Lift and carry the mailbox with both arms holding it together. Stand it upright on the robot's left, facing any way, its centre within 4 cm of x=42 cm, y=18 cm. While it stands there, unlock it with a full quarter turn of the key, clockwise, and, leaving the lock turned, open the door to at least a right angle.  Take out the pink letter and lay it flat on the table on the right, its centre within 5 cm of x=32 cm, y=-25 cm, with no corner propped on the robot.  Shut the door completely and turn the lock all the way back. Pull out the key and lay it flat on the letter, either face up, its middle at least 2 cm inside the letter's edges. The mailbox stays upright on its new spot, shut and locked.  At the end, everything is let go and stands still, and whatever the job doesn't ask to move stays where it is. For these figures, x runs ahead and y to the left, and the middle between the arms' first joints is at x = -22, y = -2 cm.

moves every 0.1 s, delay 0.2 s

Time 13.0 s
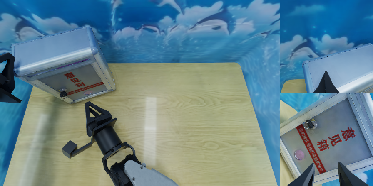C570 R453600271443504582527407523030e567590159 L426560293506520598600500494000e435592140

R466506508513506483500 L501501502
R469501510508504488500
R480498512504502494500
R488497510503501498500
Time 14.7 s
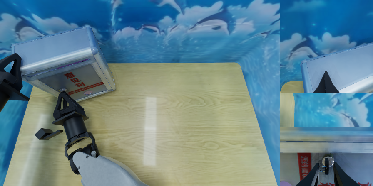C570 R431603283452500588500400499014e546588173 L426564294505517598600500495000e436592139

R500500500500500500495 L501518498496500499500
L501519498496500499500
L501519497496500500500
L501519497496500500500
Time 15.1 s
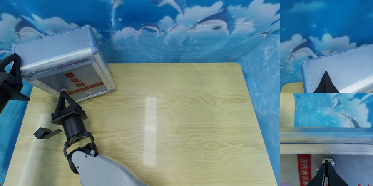C570 R431603284452500588500400500004e545588174 L426564294505516599600500495000e436592139

L501519497496501500500
L501519498496501499500
L501519497495500499500
L501519497495500499500
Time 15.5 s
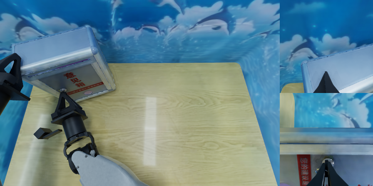C570 R431603284452500588500400500004e545588173 L426564294504515599600501495000e437592139

L501519497495501499500
L501519497495501499500
L500519497495500500500
L501519498495500500500
R500500500499500505496 L501519498495501499500
R500500500497500509496 L501519497495501499500
R501501500494500517496 L501519497495500499500
R501501501491501524496 L500519497495500500500
R501501500490501528496 L500519498495501499500
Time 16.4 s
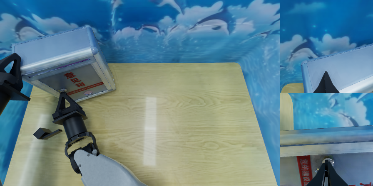C570 R431603284451498587513401505004e543589170 L426564294504515599600501495000e437592139

R501501499490501530496 L501519497495501499500
R500501499490501530496 L501519497495500499500
R499501498494501517496e496499499 L500519498495500500500e500500496
R499501499498501505496e509499512 L500519498495500500500e499500496
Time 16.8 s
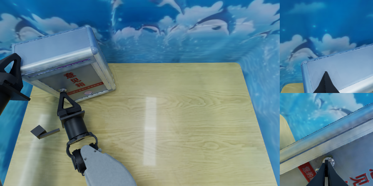C570 R432603283454490588552417518004e537589164 L426564294505515599600501495000e437592139

R500501501496499511496 L501519497495501499500
R501501501496499512496e501499504 L501519497495501499500e500500496
R501501500494501518496 L501519497495500499500
R500500500496500512496e499499503 L500519498495500499500e500500496
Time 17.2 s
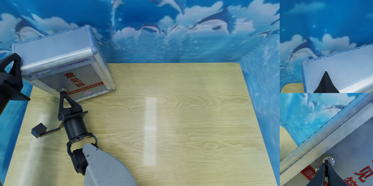C570 R432603283456489589565427522004e536589165 L426564294505515599600501495000e437592139

R499501500494500517496 L500519497495500499500
R501501501496500512496e500499504 L500519497495500500500e500500496
R500502500498500504496e507499509 L500519498495500500500e500500496
R500500500496500512496 L501519497495501499500
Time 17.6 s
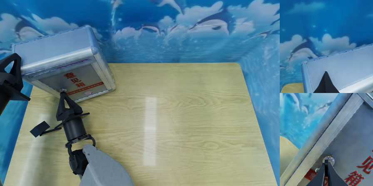C570 R432603283459486590579445527004e535589165 L426564294505515599600500495000e437592139

R500501502496499512496e501499505 L501519497495501499500e500500496
R501501501494501517496 L500519497495500500500
R501501501496501512496e500499504 L500519497495500500500e499500496
R499501500494500517496 L500519498495500499500
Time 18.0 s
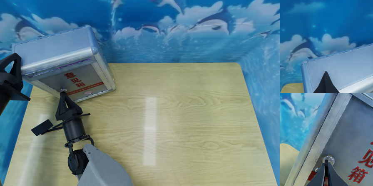C570 R432603283462484591587461529004e534589166 L426564294505515599600500495000e437592139

R500501501496500512496e501499505 L500519498495500499500e500500496
R500501500494499517496 L501519497495500499500
R501501501496500512496e501499505 L500519497495500500500e500500496
R499501500495500514496 L500519497495500500500
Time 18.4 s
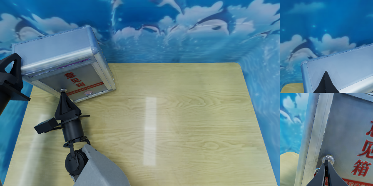C570 R432603283466484592593483532004e533588166 L426564294505515599600500495000e437592139

R501501501497501510496e501499506 L500519497495501499500e499500496
R500501501495500513496 L501519497495501499500
R501502499496499511496 L500519497495500499500
R501501498497497508496 L500519497495500500500
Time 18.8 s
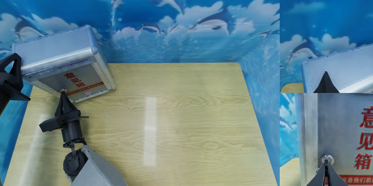C570 R432603283469483594595502531004e533588167 L426564294505515599600500495000e437592139

R506501492499493504496e523503502 L500518497495500500500
R509501488499489501496e536504503 L500517497495500499500
R515502483501482498496 L500509496495500499500
R519502481501479499496 L499501494495500499500
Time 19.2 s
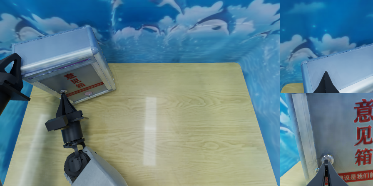C570 R433603281462484591591511539004e539589167 L426564294505515599600501495000e437592139

R524502479501477499496 L498494485497499500514
R526502480501477499497 L498486477500498500506
R520503487500485499497 L499490482500498500505
R521502490501484499497 L500500471501496499500
